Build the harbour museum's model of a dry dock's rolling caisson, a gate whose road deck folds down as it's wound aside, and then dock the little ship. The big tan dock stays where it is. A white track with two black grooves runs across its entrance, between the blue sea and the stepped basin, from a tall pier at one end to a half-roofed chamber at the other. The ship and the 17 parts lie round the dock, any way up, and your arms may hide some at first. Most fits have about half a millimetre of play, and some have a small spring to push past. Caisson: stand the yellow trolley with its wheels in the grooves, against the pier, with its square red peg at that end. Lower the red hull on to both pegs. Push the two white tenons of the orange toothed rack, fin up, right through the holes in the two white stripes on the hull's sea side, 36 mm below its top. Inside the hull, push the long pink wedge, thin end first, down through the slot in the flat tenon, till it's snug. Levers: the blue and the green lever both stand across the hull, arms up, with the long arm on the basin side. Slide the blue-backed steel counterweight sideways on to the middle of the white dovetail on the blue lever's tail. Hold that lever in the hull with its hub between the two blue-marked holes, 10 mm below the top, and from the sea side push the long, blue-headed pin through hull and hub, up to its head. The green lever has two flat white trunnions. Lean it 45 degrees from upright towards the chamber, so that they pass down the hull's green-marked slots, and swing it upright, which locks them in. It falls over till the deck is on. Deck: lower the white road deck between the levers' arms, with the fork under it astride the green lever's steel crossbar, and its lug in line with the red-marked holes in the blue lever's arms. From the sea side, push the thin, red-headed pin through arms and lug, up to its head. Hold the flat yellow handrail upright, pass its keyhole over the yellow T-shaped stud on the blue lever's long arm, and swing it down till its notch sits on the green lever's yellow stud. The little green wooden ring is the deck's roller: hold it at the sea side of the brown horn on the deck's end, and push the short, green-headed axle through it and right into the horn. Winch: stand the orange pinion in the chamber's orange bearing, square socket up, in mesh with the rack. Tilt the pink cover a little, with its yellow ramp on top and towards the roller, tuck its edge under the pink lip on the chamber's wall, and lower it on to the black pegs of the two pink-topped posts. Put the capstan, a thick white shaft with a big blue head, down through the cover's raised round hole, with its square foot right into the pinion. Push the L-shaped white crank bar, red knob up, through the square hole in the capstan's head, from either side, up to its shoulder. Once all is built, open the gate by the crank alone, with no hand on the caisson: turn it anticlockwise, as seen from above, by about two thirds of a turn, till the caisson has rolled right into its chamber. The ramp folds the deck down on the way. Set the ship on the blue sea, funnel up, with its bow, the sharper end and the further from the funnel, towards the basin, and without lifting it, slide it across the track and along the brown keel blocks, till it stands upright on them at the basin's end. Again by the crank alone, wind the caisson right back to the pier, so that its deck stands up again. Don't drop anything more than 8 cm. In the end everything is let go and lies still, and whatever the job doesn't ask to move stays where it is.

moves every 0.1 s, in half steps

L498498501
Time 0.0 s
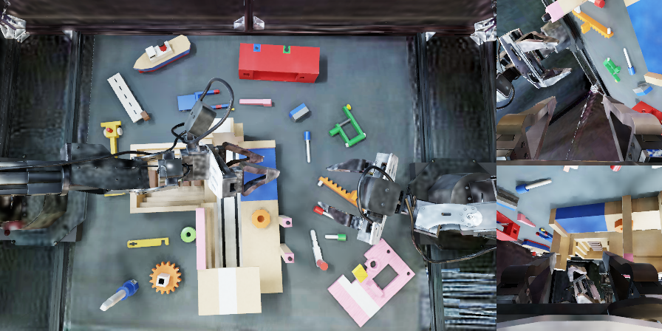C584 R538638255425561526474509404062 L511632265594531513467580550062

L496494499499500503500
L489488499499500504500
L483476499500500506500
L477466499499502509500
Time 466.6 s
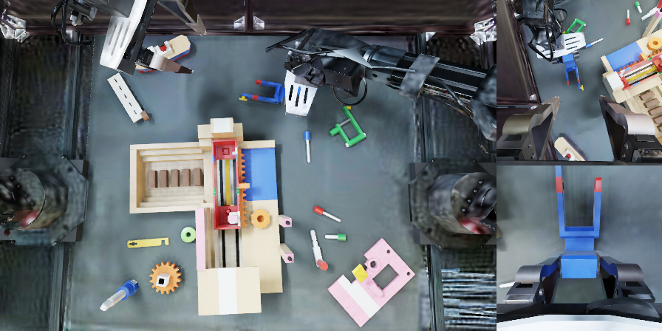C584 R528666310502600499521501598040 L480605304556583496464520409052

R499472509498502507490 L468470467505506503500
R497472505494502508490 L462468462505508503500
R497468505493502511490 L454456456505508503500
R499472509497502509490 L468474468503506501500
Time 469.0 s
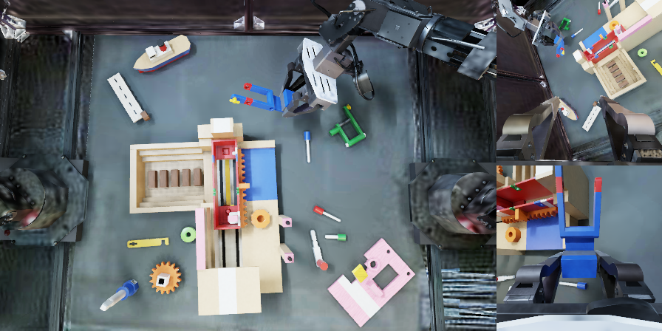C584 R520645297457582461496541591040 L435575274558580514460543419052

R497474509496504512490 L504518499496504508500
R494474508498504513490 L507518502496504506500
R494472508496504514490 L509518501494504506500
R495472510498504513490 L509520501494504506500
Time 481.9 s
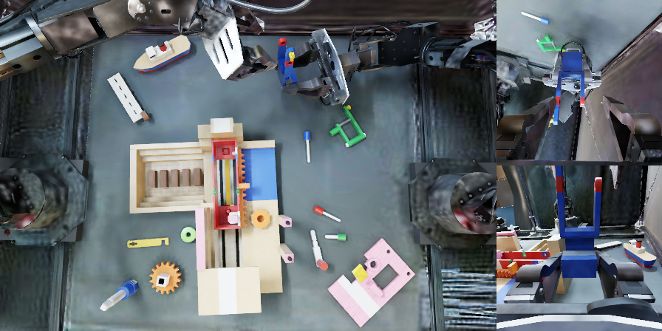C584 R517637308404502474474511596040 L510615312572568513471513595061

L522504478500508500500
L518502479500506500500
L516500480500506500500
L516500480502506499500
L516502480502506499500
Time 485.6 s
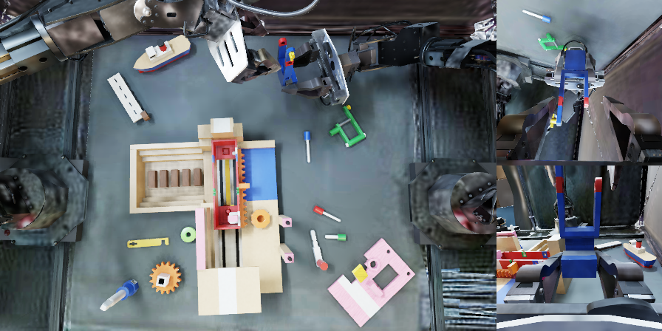C584 R517637308404502474474511596040 L511615311573568512472513595061

L513502477501506502500
L513504477501506502500
L514500478500506500500
L516500478500506500500
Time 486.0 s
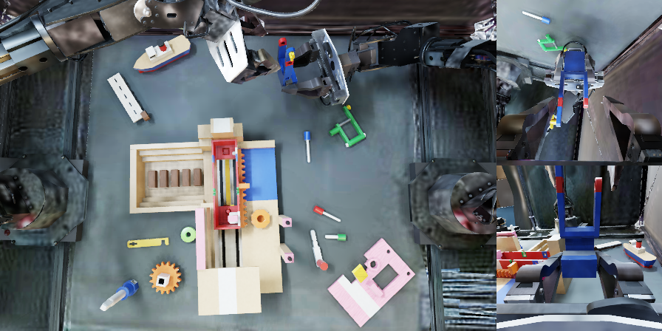C584 R517637308404502474474511596040 L511615311572568512472513595061

L516502478500508500500
L514502478500508500500
L516500478500506500500
L515500480500506500500
L515500480500506500500
L515502480500506500500
L515500480500506500500
L511500484
L509502489500504500500
L511500488
L510498486
L510500486
L510500486
L510500486
L510500486
L511500488
L509498489
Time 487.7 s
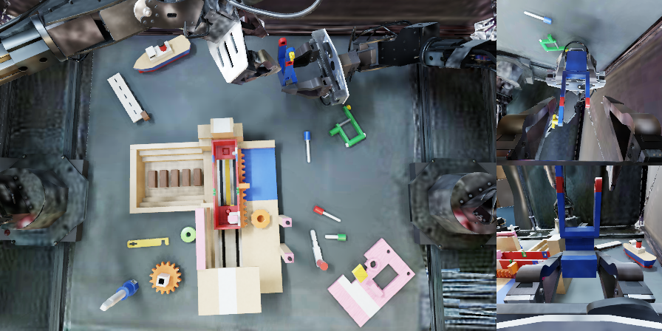C584 R517637308404502474474511596040 L511615310572568511473513595061

L508502491
L506502492
L506502492
L506502492
L506502492
L506502492
L504502494
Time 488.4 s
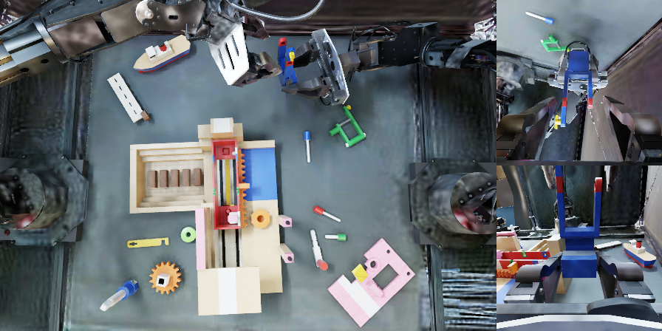C584 R517637308404502474474511596040 L512615309572568511473513596061

L503500497
hold
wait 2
L504504501
L509506501
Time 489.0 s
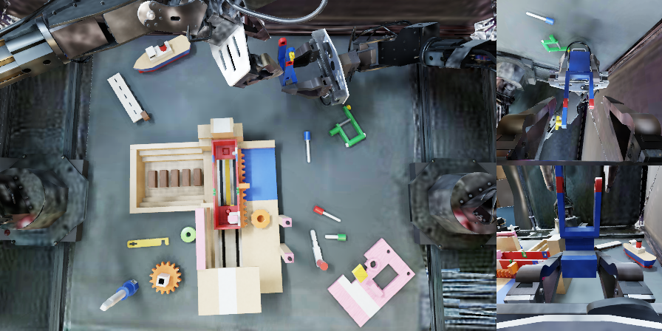C584 R517637308404502474474511596040 L513616309572568511474513596061

L513508500
L511510503
L511510503
L512510504
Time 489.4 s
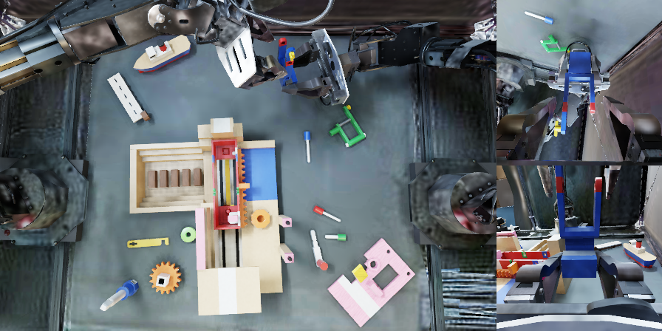C584 R517637308404502474474511596040 L515617310572568510474513596061

L511508503
L511510503
L511510503
L513508502
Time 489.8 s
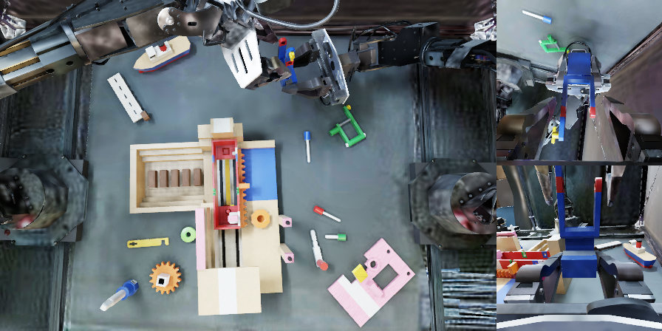C584 R517637308404502474474511596040 L517619310572568510474513596061

L511506501
L511506501
L507504502
L505504503
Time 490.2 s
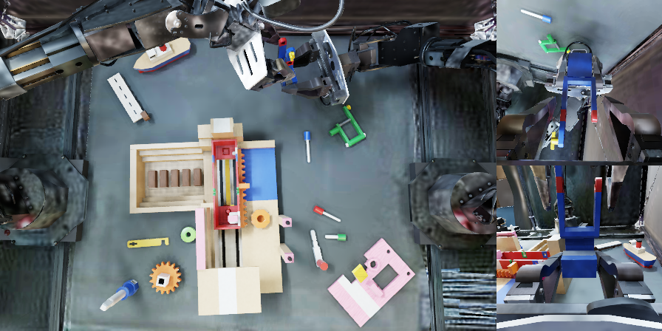C584 R517637308404502474474511596040 L518621310572568510474513596061

hold
hold
hold
hold
L500498500502500499460
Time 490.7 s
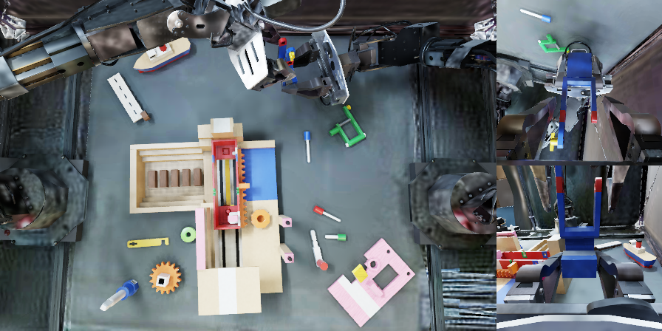C584 R517637308404502474474511596040 L519621310572568511474513596054

L500498500502500499460
L500500500500500500460
L498502501500498500460
L498502501500498500460
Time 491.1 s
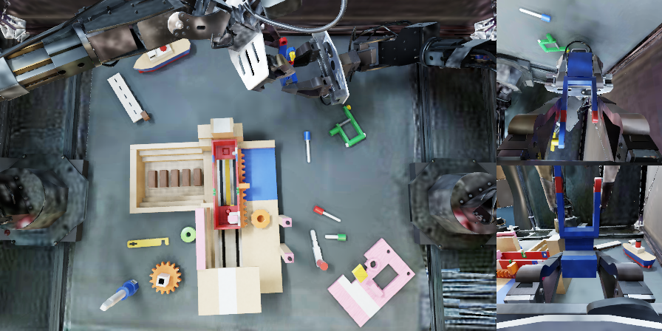C584 R517637309403502474474512596040 L519621310572568511474512596044

L498502501500500500460
hold
hold
hold
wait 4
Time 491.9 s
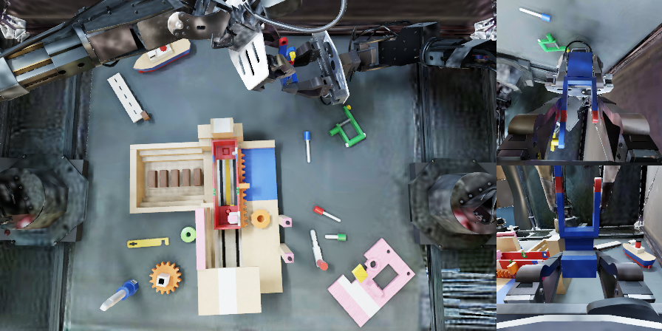C584 R517637309403502474474511596040 L519621310573568511474512596044

hold
hold
R500502500500500500515
R501500502500500500515
R500500500500500500513
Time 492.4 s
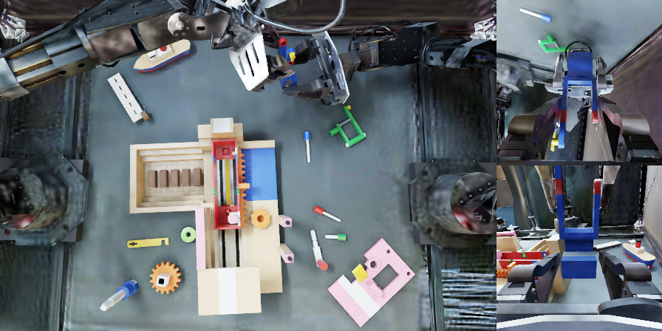C584 R517637309403502474474511596052 L519621310572568511474512596044

hold
L500496500
L500496500
hold
L500496500
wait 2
L500496500
hold
L500496500
L500496500
L499496503
hold
R516500505
R530500509
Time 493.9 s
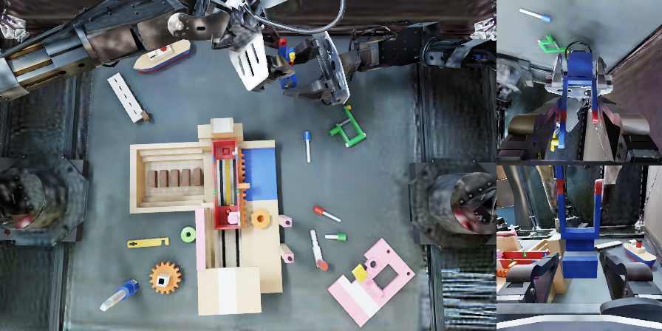C584 R518637309404502473474511596054 L519621310572568511474512596044

R528500508
R530500509
R527498504
R528498503 L502496499
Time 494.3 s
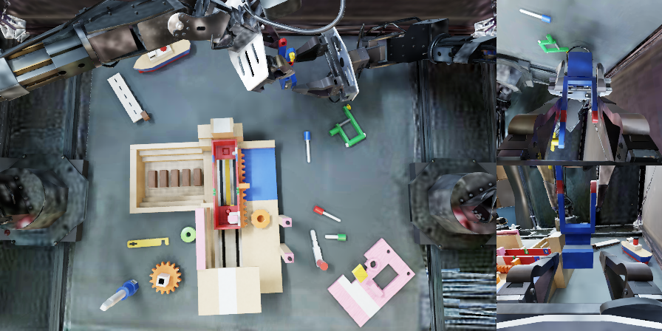C584 R523637310404502474474512596054 L519621310572568511474512596044

R527496504
R522494503
R522494501
R522494501
